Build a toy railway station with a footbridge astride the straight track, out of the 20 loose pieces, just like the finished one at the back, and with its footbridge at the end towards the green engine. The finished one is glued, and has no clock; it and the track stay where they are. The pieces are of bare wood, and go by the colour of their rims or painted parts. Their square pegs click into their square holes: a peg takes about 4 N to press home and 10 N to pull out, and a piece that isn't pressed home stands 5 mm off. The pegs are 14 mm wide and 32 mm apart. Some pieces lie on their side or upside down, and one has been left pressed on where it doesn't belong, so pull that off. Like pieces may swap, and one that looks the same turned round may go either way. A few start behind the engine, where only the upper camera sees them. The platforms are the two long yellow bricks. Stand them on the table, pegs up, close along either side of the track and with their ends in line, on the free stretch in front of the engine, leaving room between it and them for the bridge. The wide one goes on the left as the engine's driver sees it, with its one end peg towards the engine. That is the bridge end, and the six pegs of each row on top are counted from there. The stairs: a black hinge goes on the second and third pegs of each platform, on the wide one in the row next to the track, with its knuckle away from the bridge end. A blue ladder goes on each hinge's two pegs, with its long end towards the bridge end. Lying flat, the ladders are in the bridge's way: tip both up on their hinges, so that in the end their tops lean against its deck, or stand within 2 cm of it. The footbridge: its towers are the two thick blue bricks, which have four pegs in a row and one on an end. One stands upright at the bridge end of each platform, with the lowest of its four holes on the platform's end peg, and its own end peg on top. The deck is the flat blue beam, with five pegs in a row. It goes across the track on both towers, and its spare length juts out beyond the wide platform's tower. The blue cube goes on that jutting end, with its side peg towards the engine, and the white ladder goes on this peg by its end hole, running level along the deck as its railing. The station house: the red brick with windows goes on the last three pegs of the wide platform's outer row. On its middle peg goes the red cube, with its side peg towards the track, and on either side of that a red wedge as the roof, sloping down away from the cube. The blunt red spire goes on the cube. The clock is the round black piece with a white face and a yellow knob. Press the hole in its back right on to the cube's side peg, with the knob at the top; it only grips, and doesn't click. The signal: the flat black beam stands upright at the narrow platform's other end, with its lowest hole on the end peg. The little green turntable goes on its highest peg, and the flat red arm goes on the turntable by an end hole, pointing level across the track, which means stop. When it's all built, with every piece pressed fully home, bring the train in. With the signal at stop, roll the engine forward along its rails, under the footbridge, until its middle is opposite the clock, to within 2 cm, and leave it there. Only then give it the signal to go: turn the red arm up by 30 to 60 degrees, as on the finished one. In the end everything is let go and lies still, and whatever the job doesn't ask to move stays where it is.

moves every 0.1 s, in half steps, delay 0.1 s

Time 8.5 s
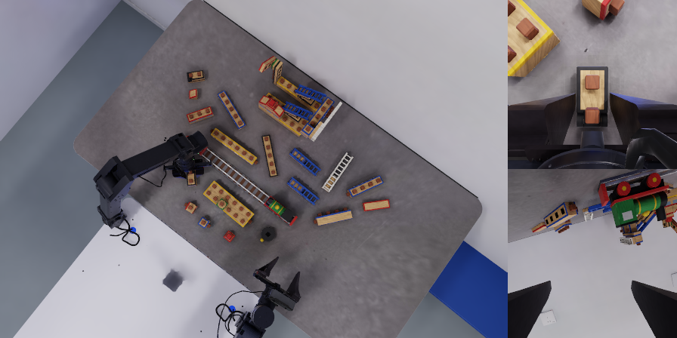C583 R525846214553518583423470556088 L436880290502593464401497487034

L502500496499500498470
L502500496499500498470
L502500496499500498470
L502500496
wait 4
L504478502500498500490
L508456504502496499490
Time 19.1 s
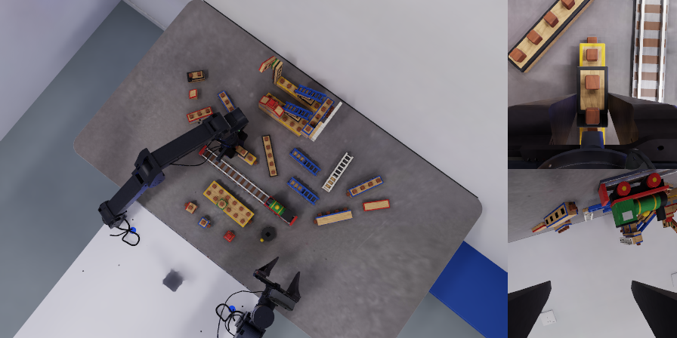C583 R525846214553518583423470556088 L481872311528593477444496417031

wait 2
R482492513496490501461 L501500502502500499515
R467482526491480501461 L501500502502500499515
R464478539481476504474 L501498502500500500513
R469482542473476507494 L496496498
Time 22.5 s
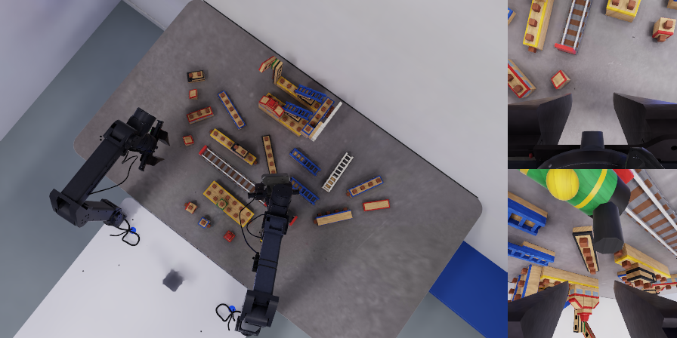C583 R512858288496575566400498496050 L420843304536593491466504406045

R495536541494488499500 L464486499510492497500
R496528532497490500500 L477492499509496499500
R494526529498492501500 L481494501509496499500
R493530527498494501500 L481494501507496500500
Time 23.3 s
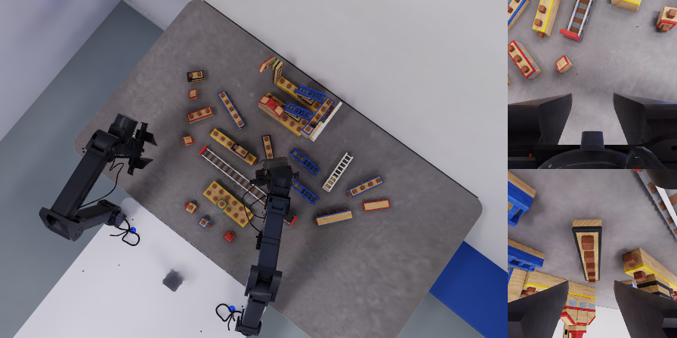C583 R512867300493576564401500488050 L412840304539592501473512405045

R495520514 L492496499504498499500
R495520514498496501500 L490496500
R494520512 L490496500504498499500
R494516505 L493496500
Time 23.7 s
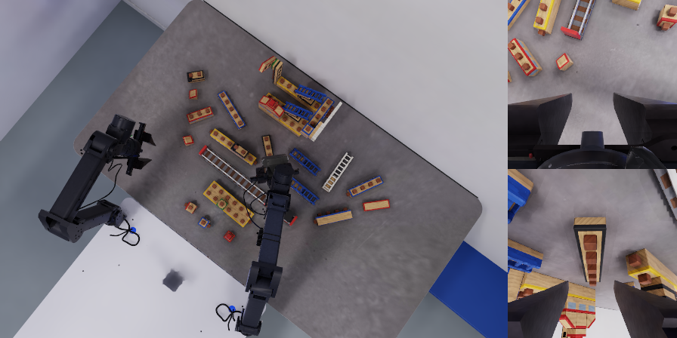C583 R512868302492576564401501487050 L411840304539592502474513404045

R494512502 L497496500
R494510502
R494510502
R494510502
R496510501
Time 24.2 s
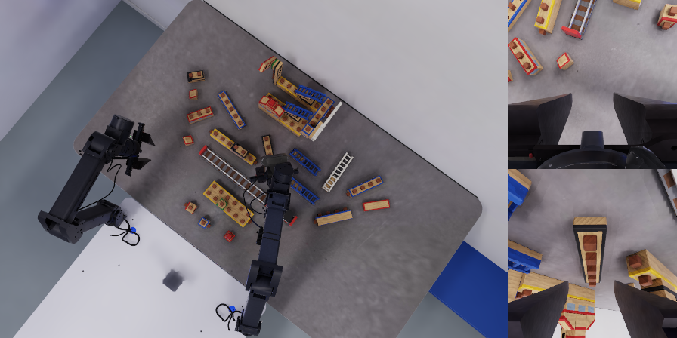C583 R512869303492576564401501486050 L410839303539592503474514404045

R496510501
R497504500
hold
hold
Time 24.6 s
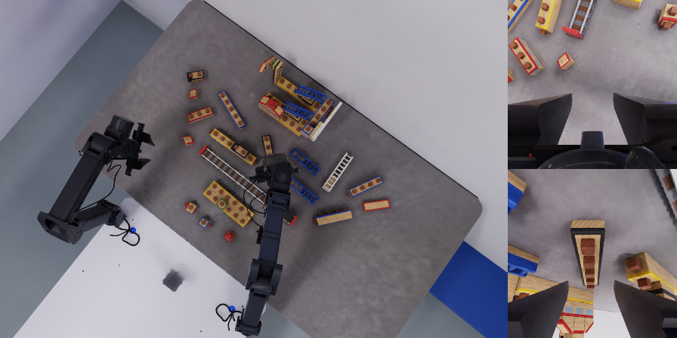C583 R512870303491576564401500486050 L410839304539592503474515405045

hold
R498518511
R497530520500498500500
R497536520
R499526518
R502512516502498499500
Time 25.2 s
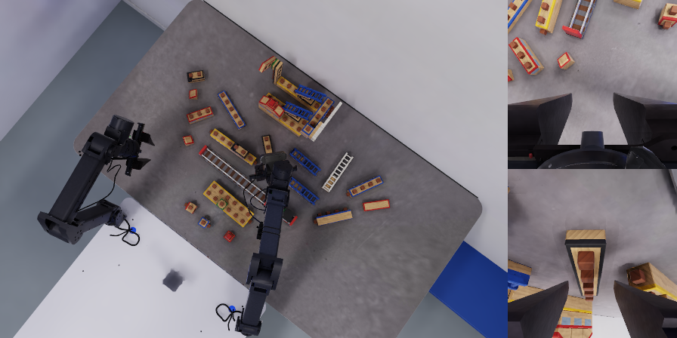C583 R511875305490577563401500485050 L410839304539592503474515405045

R499510513
R499514508
R499516508
R499514508
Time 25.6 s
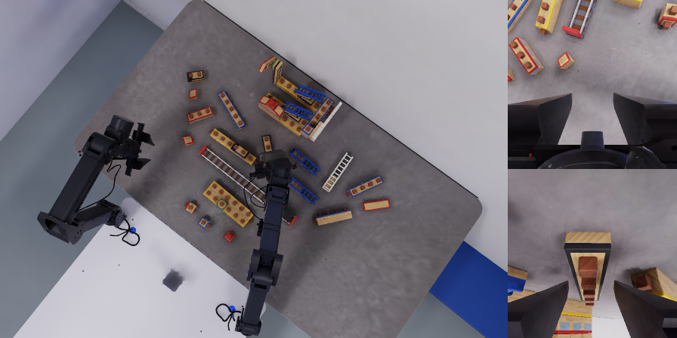C583 R511878307490577563401500484050 L410839304539592503474515405045

R500512510
R500512510
R500508507502500499460
R502502503502502499460
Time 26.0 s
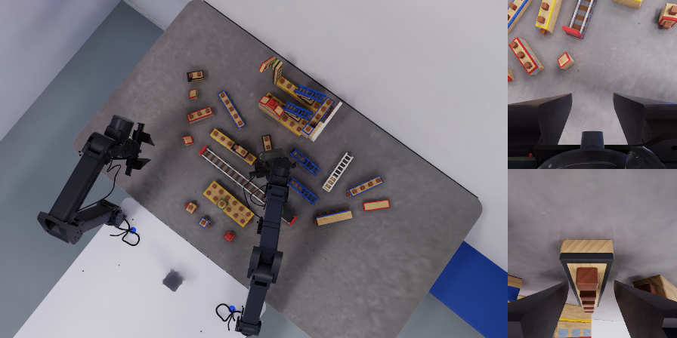C583 R511880308489577563401500483043 L410839304539592503474515405045

R501500502502502499465
R501500502502502499470
R501500502502500499470
R503500500502500499470
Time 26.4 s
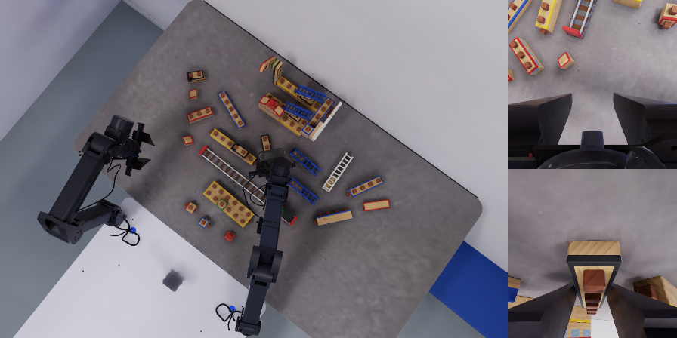C583 R510881309490577563401500483031 L410839304539592503474515405045

hold
hold
hold
hold
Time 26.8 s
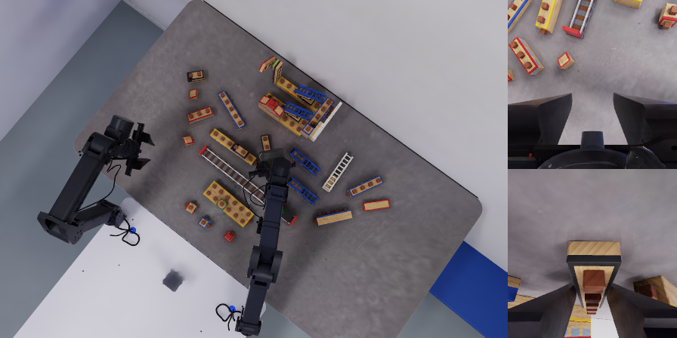C583 R510880309490577564401501483031 L410839304539592503474515405045

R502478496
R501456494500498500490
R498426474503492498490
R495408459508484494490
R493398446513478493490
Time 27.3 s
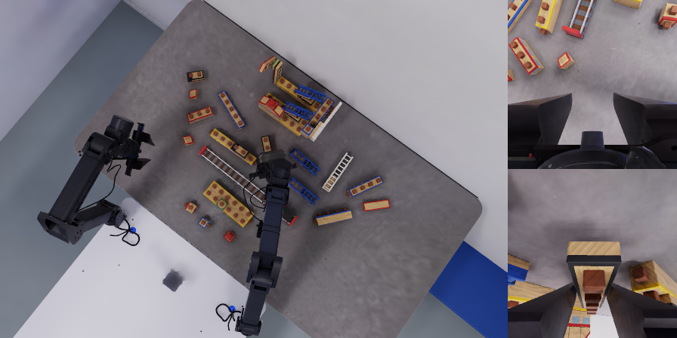C583 R511872306490576564402502481028 L410839304539592503474515405045

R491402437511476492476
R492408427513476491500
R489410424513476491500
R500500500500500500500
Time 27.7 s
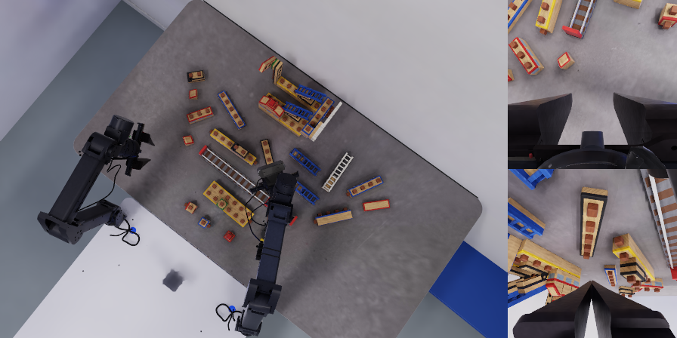C583 R510853294485571569405510470000 L410839304539592503474515405045

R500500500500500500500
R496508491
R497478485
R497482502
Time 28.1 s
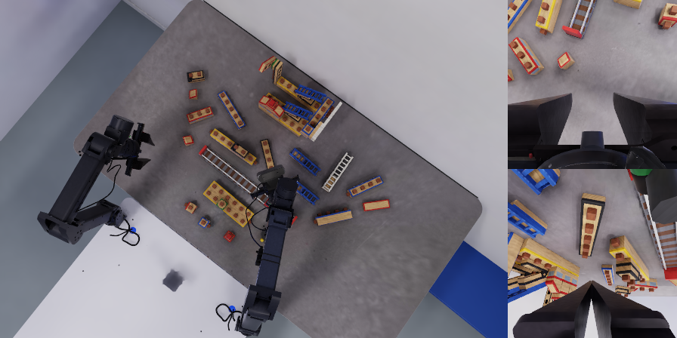C583 R511852292486571569406512469000 L410839304539592503474515405045

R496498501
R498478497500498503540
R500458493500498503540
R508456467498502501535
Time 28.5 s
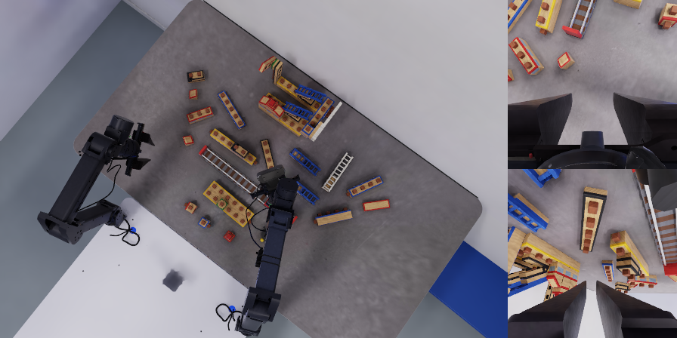C583 R511850292485570570406512469021 L410839304539592503474515405045

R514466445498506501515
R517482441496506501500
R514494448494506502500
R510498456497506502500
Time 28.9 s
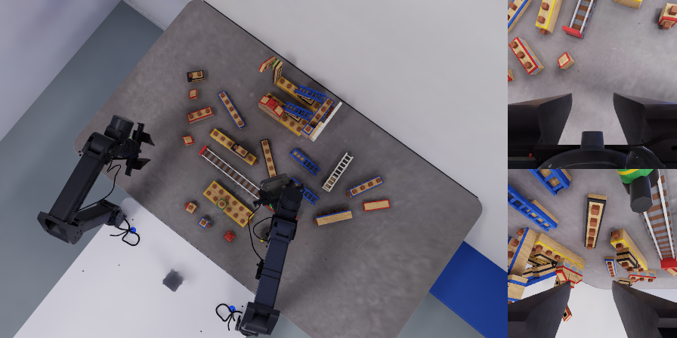C583 R514843284488571570405511472045 L410839304539592503474515405045

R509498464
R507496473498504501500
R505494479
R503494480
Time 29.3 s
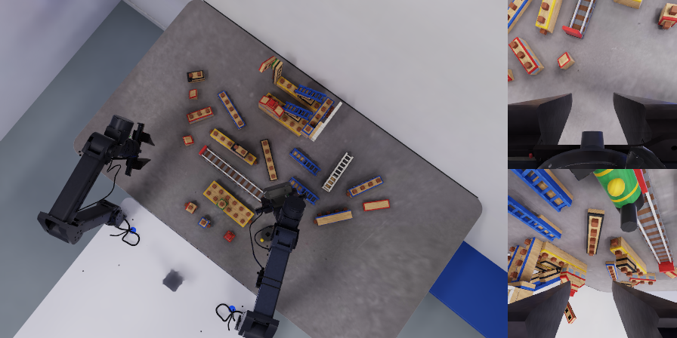C583 R516843278490572569404511475045 L410839304539592503474515405045

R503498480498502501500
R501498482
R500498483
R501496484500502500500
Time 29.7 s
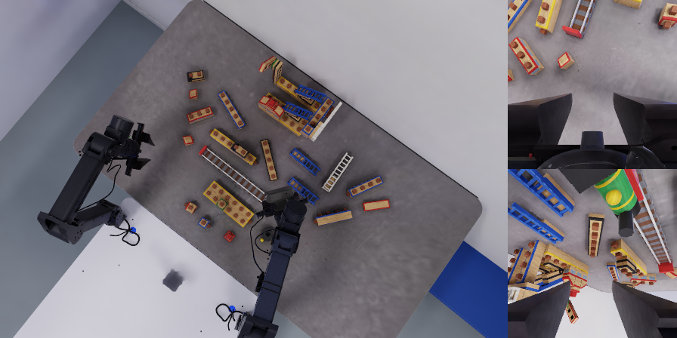C583 R517843275491572569403510476045 L410839304539592503474515405045

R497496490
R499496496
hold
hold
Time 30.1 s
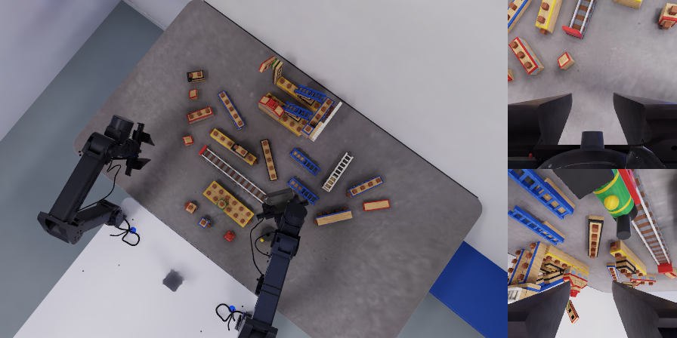C583 R517843273491572569403511477045 L410839304539592503474515405045

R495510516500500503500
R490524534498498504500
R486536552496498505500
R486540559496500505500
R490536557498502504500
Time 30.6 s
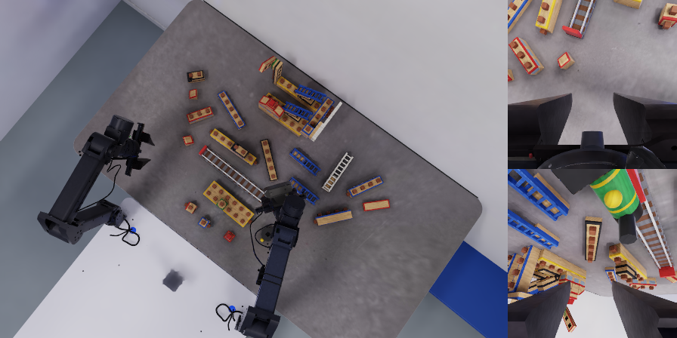C583 R515849279489573567403508475045 L410839304539592503474515405045

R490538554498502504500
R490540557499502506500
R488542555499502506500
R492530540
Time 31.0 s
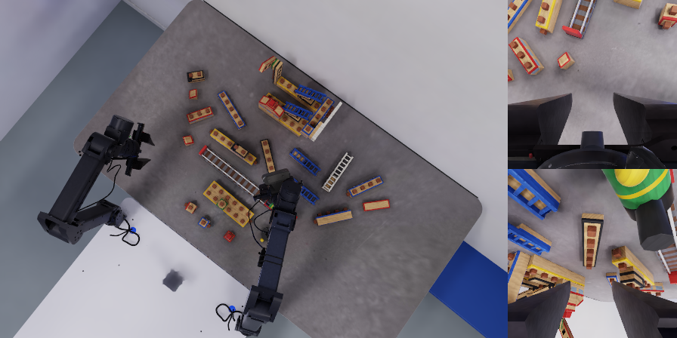C583 R513857289487575565403505475045 L410839304539592503474515405045

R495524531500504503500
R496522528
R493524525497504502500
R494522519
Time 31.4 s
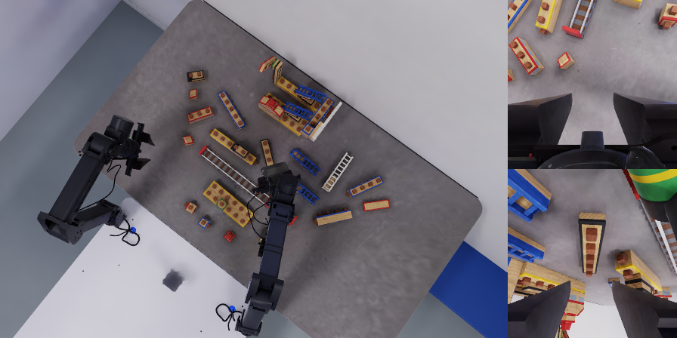C583 R512863295487575565403503476045 L410839304539592503474515405045

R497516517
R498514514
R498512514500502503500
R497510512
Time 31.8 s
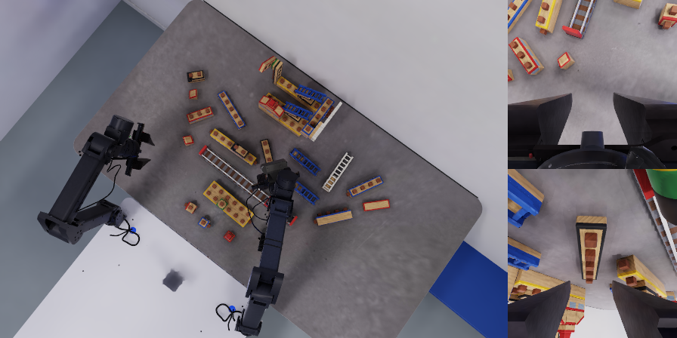C583 R512867297487576564403502477045 L410839304539592503474515405045

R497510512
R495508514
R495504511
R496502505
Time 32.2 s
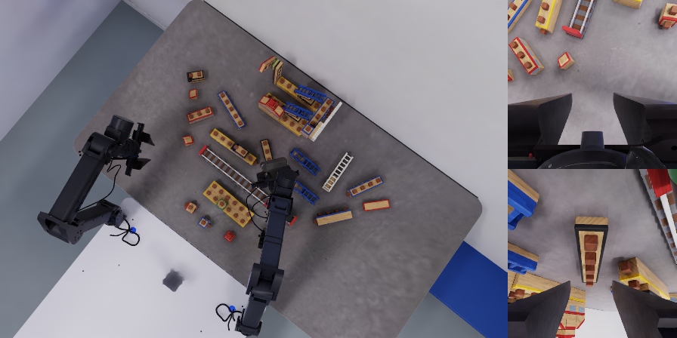C583 R512869299487576564403502478045 L410839304539592503474515405045

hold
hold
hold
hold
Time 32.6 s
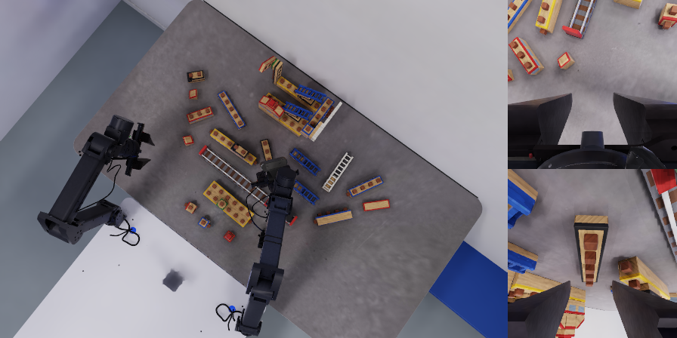C583 R511869299487576564403502478045 L410839304539592503474515405045

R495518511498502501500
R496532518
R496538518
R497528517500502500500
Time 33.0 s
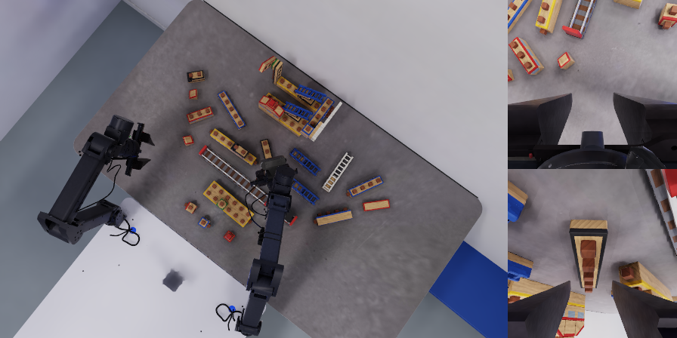C583 R511873301486576563402501478045 L410839304539592503474515405045

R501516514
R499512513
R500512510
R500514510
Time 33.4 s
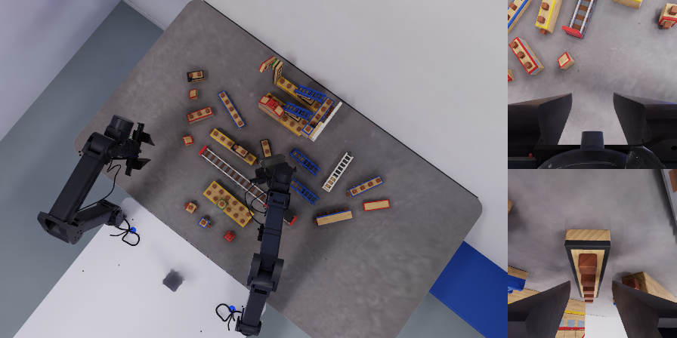C583 R510877303487576563402501479045 L410839304539592503474515405045

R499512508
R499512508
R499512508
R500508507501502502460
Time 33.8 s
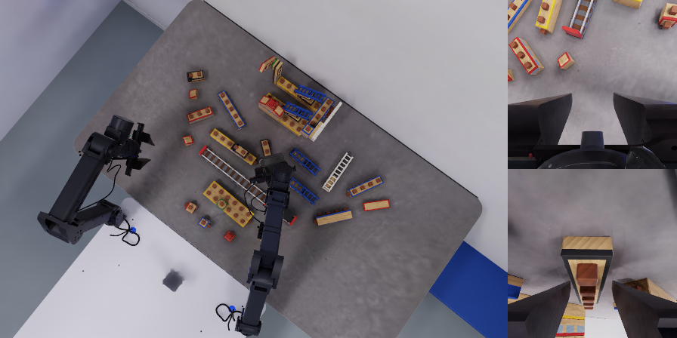C583 R510879304487576563402501479045 L410839304539592503474515405045

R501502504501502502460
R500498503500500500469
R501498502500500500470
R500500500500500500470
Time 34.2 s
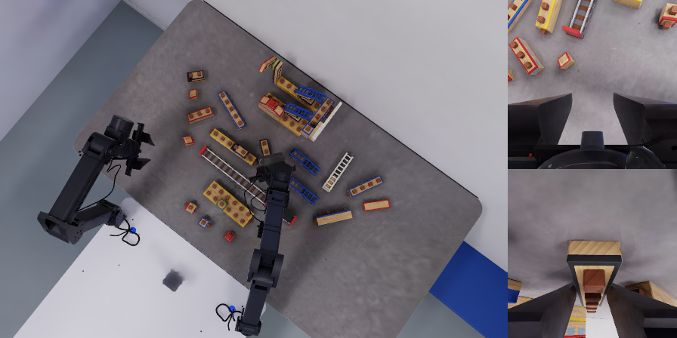C583 R510880305487576564402500480031 L410839304539592503474515405045

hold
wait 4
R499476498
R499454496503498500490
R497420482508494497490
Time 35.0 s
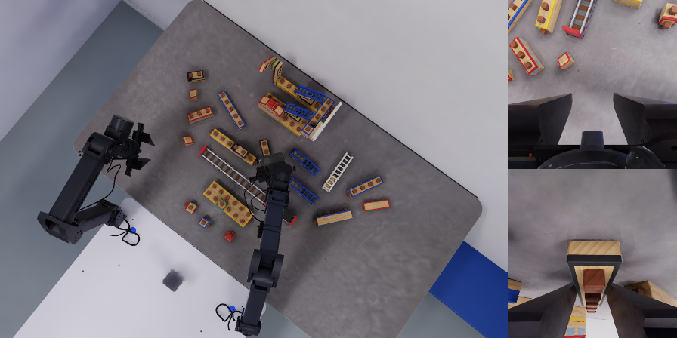C583 R510879304487577563402500480031 L410839304539592503474515405045

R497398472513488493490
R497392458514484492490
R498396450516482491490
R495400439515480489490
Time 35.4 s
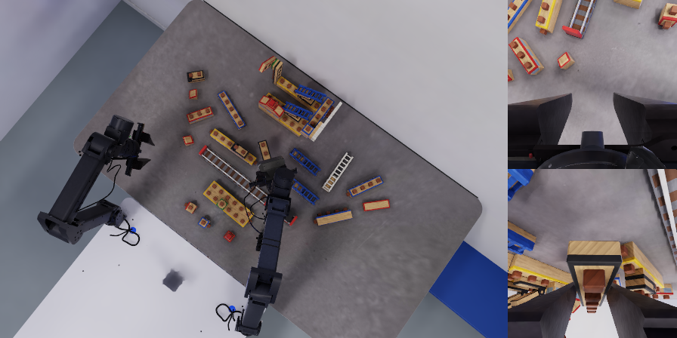C583 R510861299486572568404505474030 L410839304539592503474515405045

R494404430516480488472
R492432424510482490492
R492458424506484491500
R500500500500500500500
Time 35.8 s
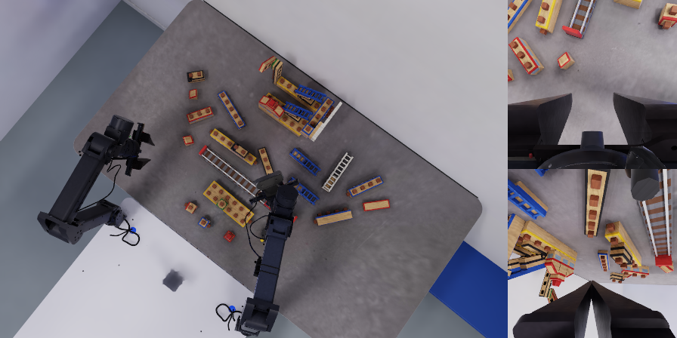C583 R509844287483566573407515465000 L410839304539592503474515405045

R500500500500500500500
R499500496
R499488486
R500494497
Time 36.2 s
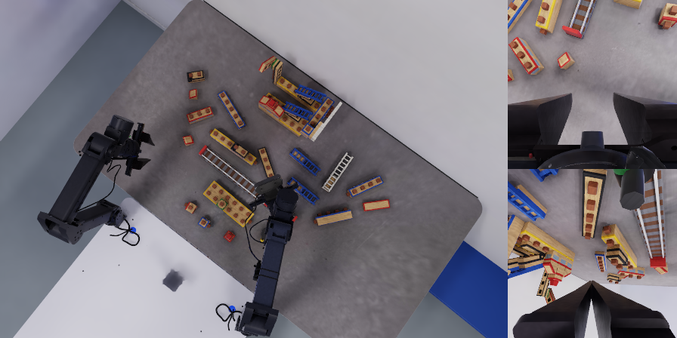C583 R508844285483566573408515464000 L410839304539592503474515405045

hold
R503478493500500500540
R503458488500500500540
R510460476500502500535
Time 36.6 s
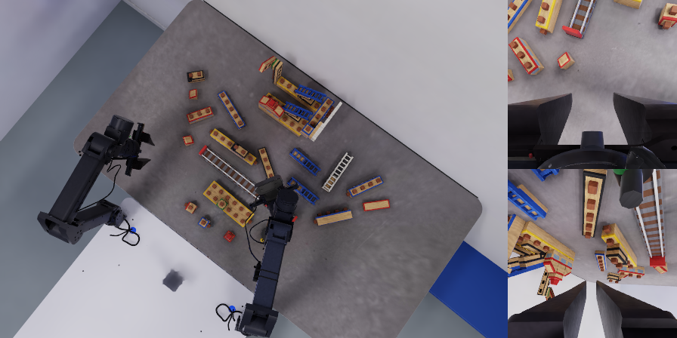C583 R509842285483567573408515465021 L410839304539592503474515405045

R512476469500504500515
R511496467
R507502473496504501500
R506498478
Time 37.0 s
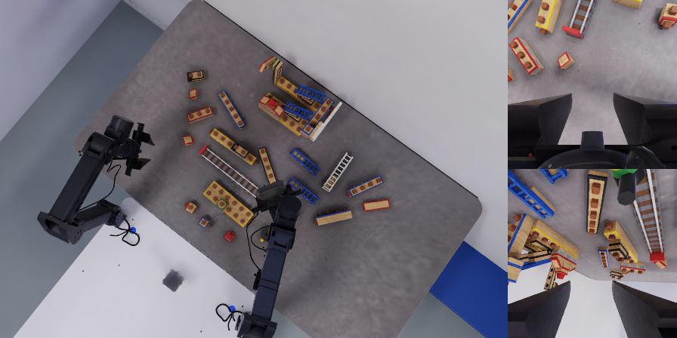C583 R511838280485566573407515467045 L410839304539592503474515405045

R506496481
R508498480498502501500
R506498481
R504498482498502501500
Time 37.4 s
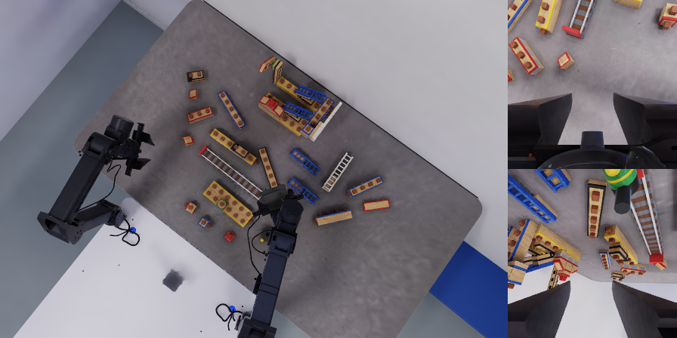C583 R512837277486567573406515468045 L410839304539592503474515405045

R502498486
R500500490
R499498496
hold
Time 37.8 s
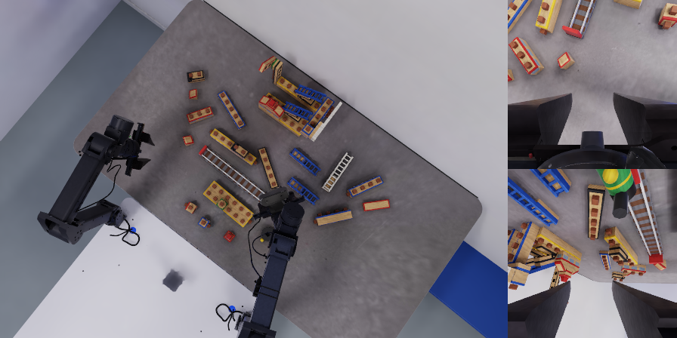C583 R513837275486567573406514469045 L410839304539592503474515405045

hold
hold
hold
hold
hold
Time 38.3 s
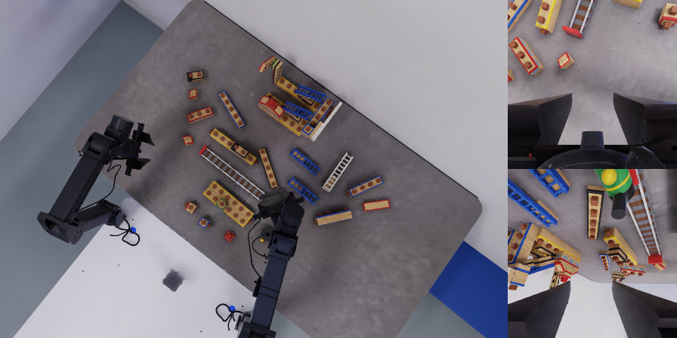C583 R513837275486567573406514469045 L410839304539592503474515405045

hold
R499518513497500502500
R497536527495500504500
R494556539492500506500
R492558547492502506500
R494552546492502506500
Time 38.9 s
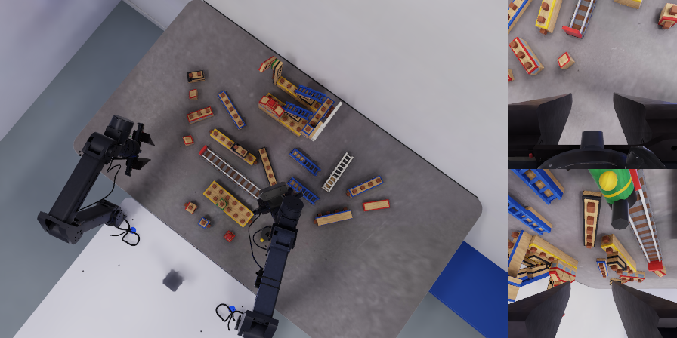C583 R512845279484570569406510468045 L410839304539592503474515405045

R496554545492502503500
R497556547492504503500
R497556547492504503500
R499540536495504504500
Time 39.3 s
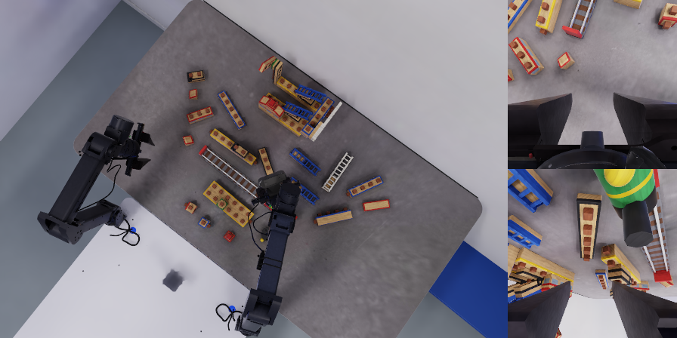C583 R510856287482574565406506467045 L410839304539592503474515405045

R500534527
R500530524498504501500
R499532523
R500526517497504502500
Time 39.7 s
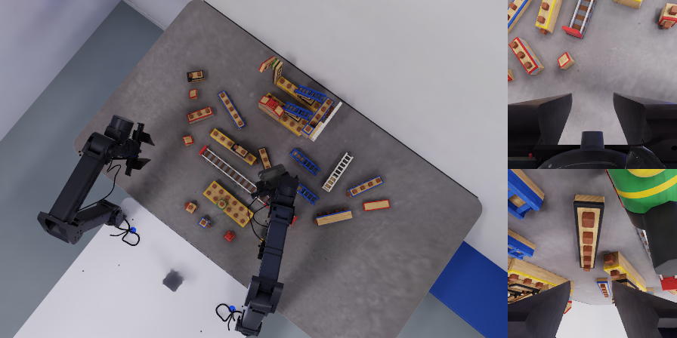C583 R510862292481575563405503468045 L410839304539592503474515405045

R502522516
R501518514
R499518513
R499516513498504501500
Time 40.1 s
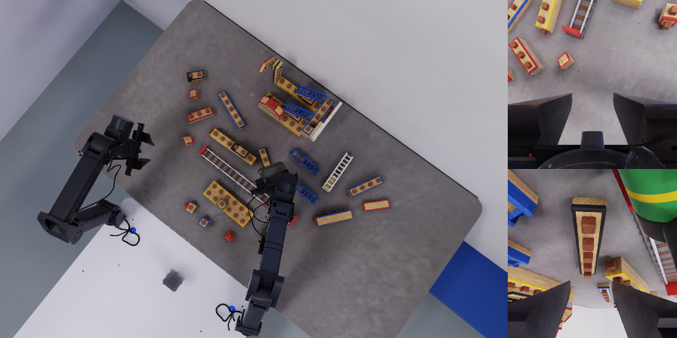C583 R509866294481575563405502468045 L410839304539592503474515405045

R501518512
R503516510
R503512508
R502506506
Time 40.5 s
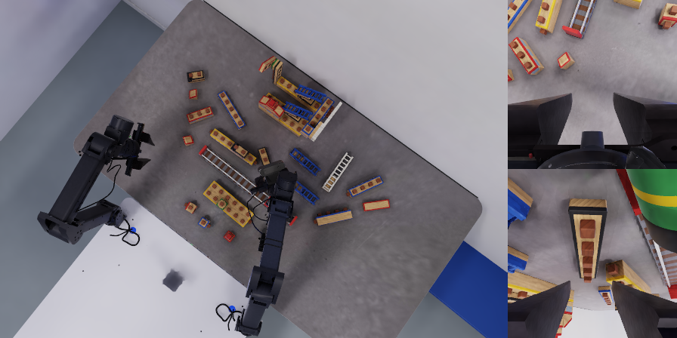C583 R509868295481576562405501469045 L410839304539592503474515405045

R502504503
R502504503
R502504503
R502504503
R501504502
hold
